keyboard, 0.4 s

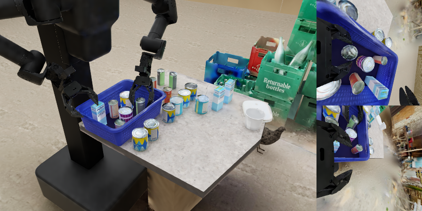R -295 711 967, 68 64 -36, -57 14 -81, 90. L -95 803 1148, -14 81 -58, -97 0 23, 72. Camera 865, 0 57 82, 100 0 0

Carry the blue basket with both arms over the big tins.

R> x1 L> a1 r13
